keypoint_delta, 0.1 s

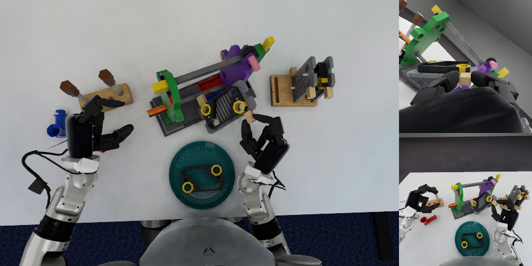R 121 541 143, -54 -4 84, 66 -65 39, 17, tips -12 69 124, -12 95 121, -48 41 56. L -153 501 138, 83 29 47, -19 -65 74, 44, tips 11 50 125, 12 103 132, 47 35 55. Camera 692, 1 98 20, 100 -1 0

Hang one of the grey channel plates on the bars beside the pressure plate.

R498500503511488506488510493t500500500i500500500 L501500500499495504501503494t500501500i500500500
